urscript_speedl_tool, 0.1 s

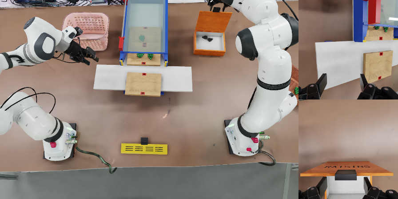R 398 1023 1002, 1 100 5, 100 0 -8, 70. L -315 1000 627, 53 85 -2, 85 -53 -3, 66. Camera 1267, -1 93 38, 100 1 0

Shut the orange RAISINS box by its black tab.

speedl(in_tool([0.000, 0.000, 0.000, 0.00, 0.00, 0.00]), a=5) # right
rq_move(63) # right
speedl(in_tool([0.000, 0.000, 0.000, 0.00, 0.00, 0.00]), a=5) # left
rq_move(65) # left
